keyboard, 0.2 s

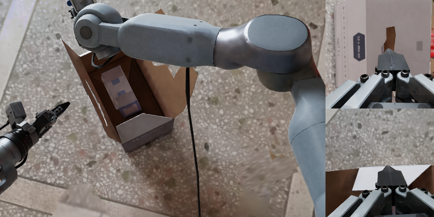R -181 1087 466, -18 93 33, 89 1 46, 0. L -235 1057 273, 50 55 67, 53 -80 27, 0. Camera 1329, 0 97 24, 100 0 0

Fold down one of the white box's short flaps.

R> d4 f12 s6
